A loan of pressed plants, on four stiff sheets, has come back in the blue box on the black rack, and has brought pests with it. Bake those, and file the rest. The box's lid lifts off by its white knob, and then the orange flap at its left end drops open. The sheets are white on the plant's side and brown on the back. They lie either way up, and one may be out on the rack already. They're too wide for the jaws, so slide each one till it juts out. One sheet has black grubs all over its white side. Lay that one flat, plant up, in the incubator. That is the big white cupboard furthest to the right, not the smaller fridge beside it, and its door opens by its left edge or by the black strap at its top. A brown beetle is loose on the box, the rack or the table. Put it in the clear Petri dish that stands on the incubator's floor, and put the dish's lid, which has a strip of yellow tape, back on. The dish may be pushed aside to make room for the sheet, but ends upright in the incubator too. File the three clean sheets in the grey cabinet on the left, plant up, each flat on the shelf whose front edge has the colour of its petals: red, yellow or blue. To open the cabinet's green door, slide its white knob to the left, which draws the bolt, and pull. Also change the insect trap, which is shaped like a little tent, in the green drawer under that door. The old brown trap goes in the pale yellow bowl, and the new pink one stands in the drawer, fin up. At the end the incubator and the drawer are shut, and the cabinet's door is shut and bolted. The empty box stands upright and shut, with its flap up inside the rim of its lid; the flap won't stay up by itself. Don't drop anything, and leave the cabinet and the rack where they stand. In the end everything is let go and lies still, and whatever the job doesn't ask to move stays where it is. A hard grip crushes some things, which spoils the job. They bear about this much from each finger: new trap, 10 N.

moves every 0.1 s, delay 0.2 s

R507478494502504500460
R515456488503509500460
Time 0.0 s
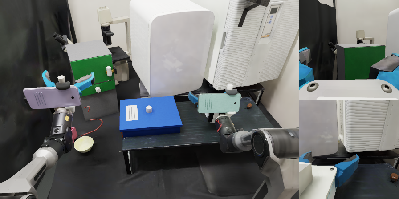C538 R565636438502501600600498498136 L425601430493472596600502508135

R521438483505513500460
R525429483506514500479
R526428482506514500492
R525431481505514500500
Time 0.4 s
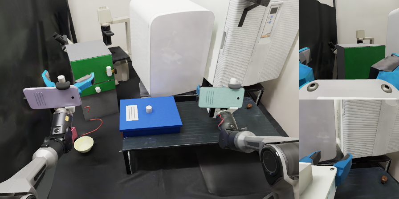C538 R569621434512497599599498488082 L425601430493472596600502508135

R524432481505514500500
R523433481504513500500
R523433480504513500500
R523433479504513500500
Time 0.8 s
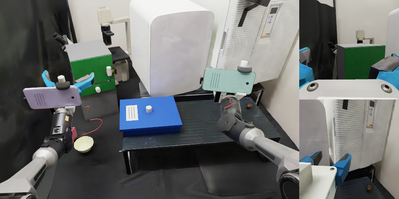C538 R576598429527491596596499472081 L425601430493472596600502508135

R517453485503509500500
R512474490502506500500
R505489495
R502493497
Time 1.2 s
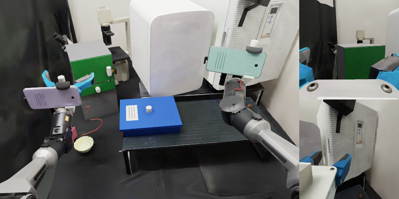C538 R581582425537488592593499462081 L425601430493472596600502508135

R501493498
R502492498
R502493498
R501495499
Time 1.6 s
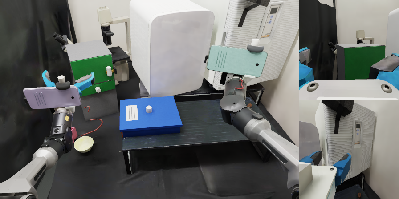C538 R581582424538488592592499462081 L425601430493472596600502508135

R500496499
R500497499
hold
hold
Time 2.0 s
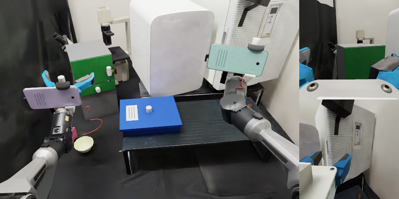C538 R581581424538488592592500461081 L425601430493472596600502508135

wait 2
R499499513
R498498527501499500500
R495499538
R492502543
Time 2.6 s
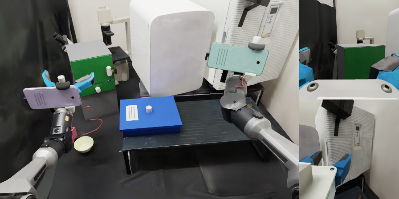C538 R582579426539486591592501461081 L425601430493472596600502508135

R493503541
R496503537500498499500
R503503526
R508504517
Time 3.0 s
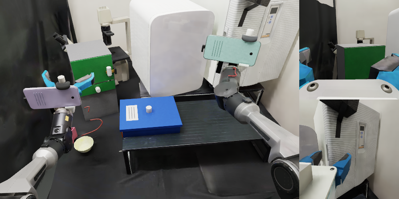C538 R581579439538486591592501461081 L425601430493472596600502508135

R512504511
R513504509
R508505507
R502506506
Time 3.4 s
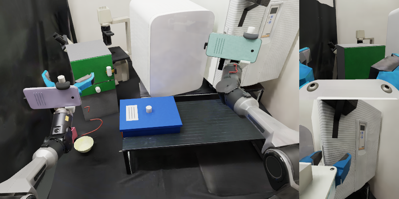C538 R585578443538485591592501462081 L425601430493472596600502508135

R504506500
R506506494
R507507489498499500500
R509507486
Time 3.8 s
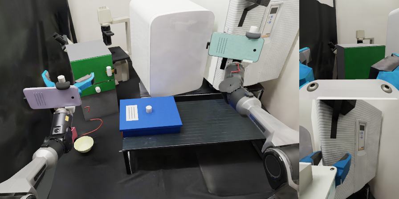C538 R585578443537485592593501463081 L425601430493472596600502508135

R511507481
R513507476
R518507469499502500500
R521507464
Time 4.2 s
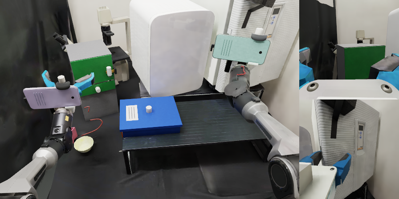C538 R588578436536486592593501464081 L425601430493472596600502508135

R527507458499504500500
R532507454498505500500
R538507452498506499500
R543507452498507500500
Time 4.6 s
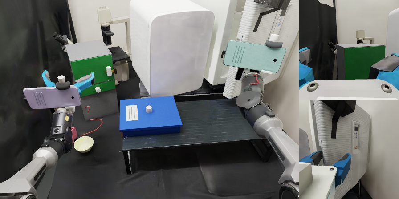C538 R595578422539485591592501461081 L425601430493472596600502508135

R543506456499507501500
R540506460499507500500
R537507466499508500500
R535510470498509501500
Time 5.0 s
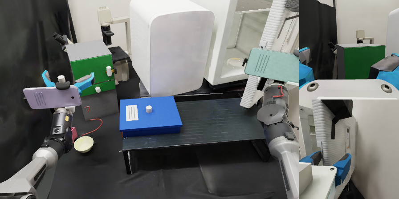C538 R610577406547484587588501453081 L425601430493472596600502508135

R541511470498511501500
R548510468498514502500
R546510472499513501500
R541510478499510501500
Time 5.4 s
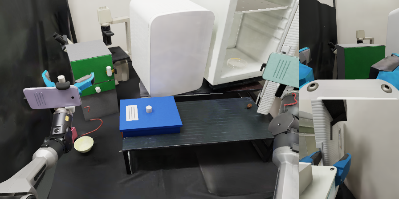C538 R623577394558484580581500441081 L425601430493472596600502508135

R535510485499507501500
R533510489499505502500
R532510492499504502500
R531508494499503502500
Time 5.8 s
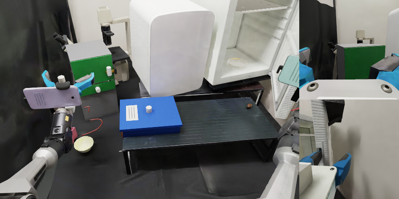C538 R635577386568484572573500431081 L425601430493472596600502508135

R529506495499502501500
R527505497499502501500
R517505500
R509502501
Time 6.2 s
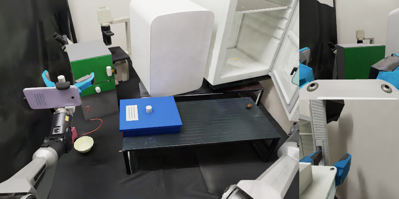C538 R645579383572485568569499427081 L425601430493472596600502508135

R504502501
R504502502
R504503502
R504503502
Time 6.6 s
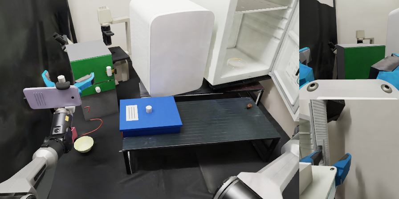C538 R647579383572485568569499427081 L425601430493472596600502508135

R503503501
R502502501
hold
hold
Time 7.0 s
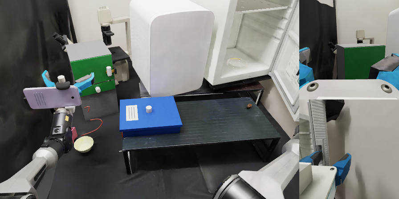C538 R647580383572486568569500427081 L425601430493472596600502508135

hold
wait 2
R485503487500501500533
R470506476500502500533
R456509479500499501519
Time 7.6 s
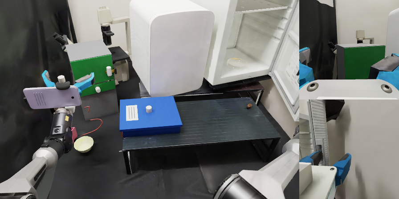C538 R647580383572486568569500427094 L425601430493472596600502508135

R451511489499495503500
R448513509497489505500
R446514523495485507500
R446514531492482508500
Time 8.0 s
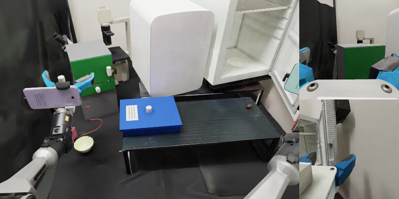C538 R631580380568486571572501431113 L425601430493472596600502508135

R446510532490481507500
R453510533489481505500
R458514536488481505500
R470522543487482505500
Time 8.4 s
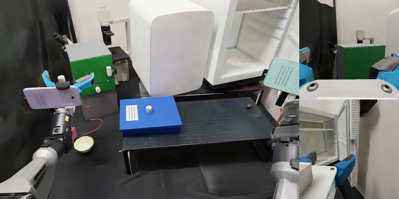C538 R612582391552496585585501448113 L425601430493472596600502508135

R478525545487483504500
R485518534491487502500
R492519541492487502500
R497523551492488502500
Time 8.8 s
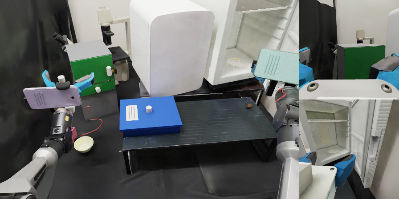C538 R605589405537511592593500463113 L425601430493472596600502508135

R501525559491487502500
R502529562490487503500
R501528561490487502500
R500526561491487502500
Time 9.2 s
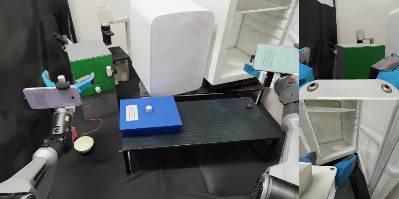C538 R608597424525521595597499475113 L425601430493472596600502508135

R500526560491487503500
R499526560490487503500
R497518538493491502500
R494511516496495501500
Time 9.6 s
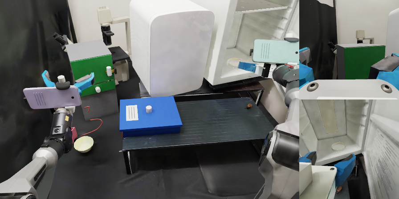C538 R611606445512531594599500488113 L425601430493472596600502508135

R491504502498497501500
R490498499
R491499499
R491501499
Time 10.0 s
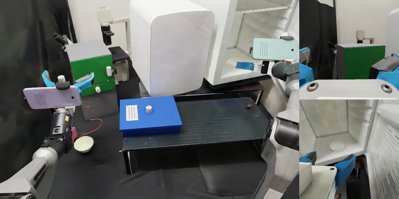C538 R612608450509534594600500490113 L425601430493472596600502508135

R493501499
R495500499
R497499499
R498498500
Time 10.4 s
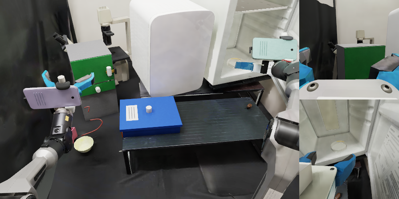C538 R611609449508535593600501492113 L425601430493472596600502508135

R499498499
R500498499
hold
hold
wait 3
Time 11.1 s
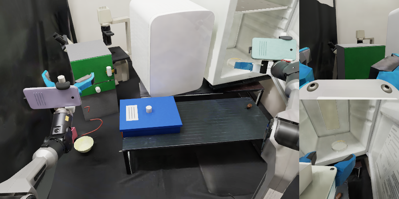C538 R610609449507535593600501492113 L425601430493472596600502508135

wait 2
R498503515
R496507529
R495510541
R498515545500501501500
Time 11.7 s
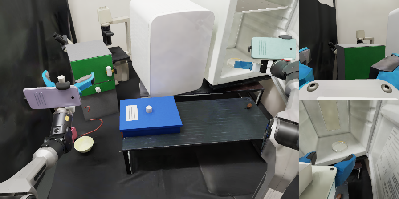C538 R609608452506534594600500493113 L425601430493472596600502508135

R502516543
R503515541
R505514538
R507513536
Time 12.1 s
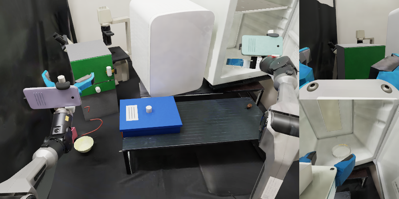C538 R606613467505535593600501495113 L425601430493472596600502508135

R508513532
R507513529
R506512522
R505511517
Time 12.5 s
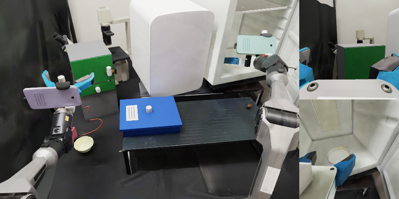C538 R608617477506535593600501494113 L425601430493472596600502508135

R505507511
R505503507
R505501504
R504501503
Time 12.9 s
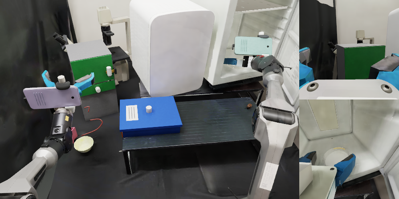C538 R608620481506536593600501494113 L425601430493472596600502508135

R504502503
R504502502
R503501502
hold
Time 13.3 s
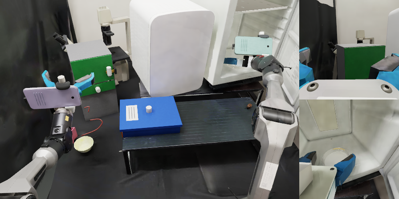C538 R609620481506535593600501493113 L425601430493472596600502508135

hold
hold
hold
hold
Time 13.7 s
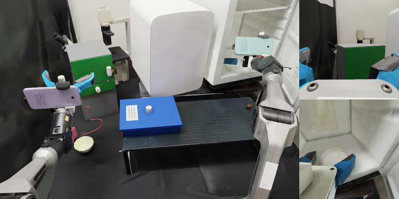C538 R609620481507535593600501492113 L425601430493472596600502508135

R500500500501499500495
R500500500501499500495
R499501500500499499495
R499503499500500500495
R499503499500500501495
R499502499500500500495
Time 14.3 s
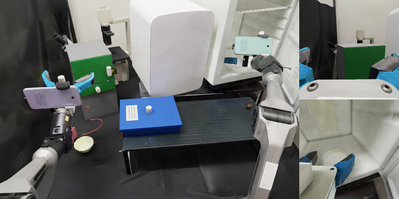C538 R609620482507534594600500493106 L425601430493472596600502508135

R499498499500500500495
R500496499500500500495
R500496499500500500495
R500496499500500500495
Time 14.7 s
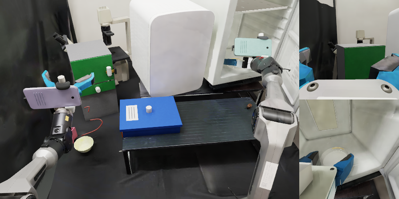C538 R609621482506535593600501493099 L425601430493472596600502508135

R499497499500500499495
R499498499500500500495
R499499499500499500495
R499500500500500500495
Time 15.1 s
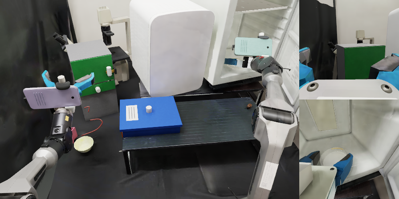C538 R609620481507535594600501492093 L425601430493472596600502508135

R499500500500500500495
R499500500500500500507
hold
hold
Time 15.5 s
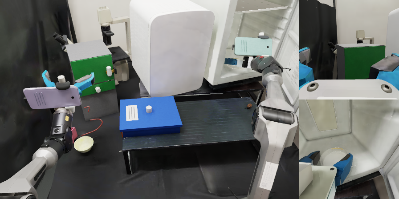C538 R609621481507535594600501493092 L425601430493472596600502508135

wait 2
R508500500500504500500
R516500501500508500500
R522499501501511500500
R525498502501512500500
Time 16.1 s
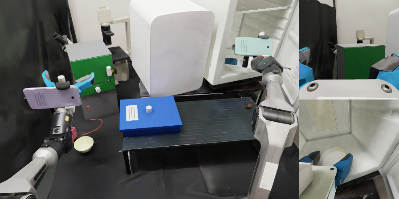C538 R610621481509535593599501490092 L425601430493472596600502508135

R525499502501512500500
R525499501501512500500
R525498502502511500500
R524499503502511500500
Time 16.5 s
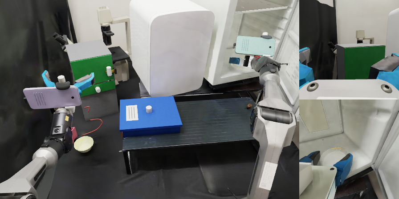C538 R617620481521536591597500477092 L425601430493472596600502508135

R520501504501507500500
R517502504501504500500
R510503504
R506505502
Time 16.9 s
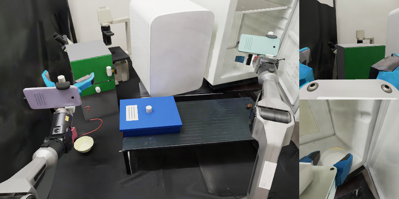C538 R623619481530534589595501468092 L425601430493472596600502508135

R506505501
R505505501
R505506501
R505505501
R504505501
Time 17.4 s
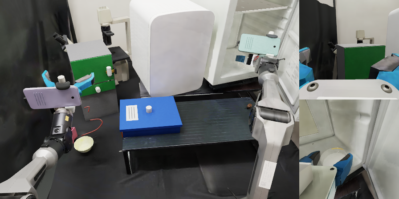C538 R624619481530534589595501468092 L425601430493472596600502508135

R503503501
hold
hold
R500498501
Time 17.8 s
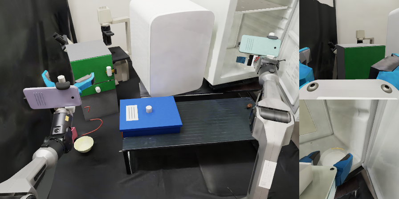C538 R625621481530535589595501468092 L425601430493472596600502508135

R500498501
hold
hold
hold
hold
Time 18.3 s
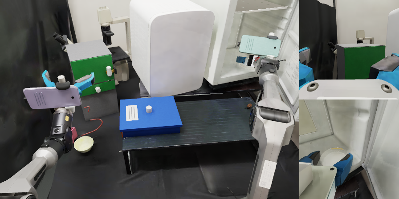C538 R625620482530534589595501468092 L425601430493472596600502508135

hold
R500494500
R499489500
R499486499
R499487497
R499495497
R499503497497500500500
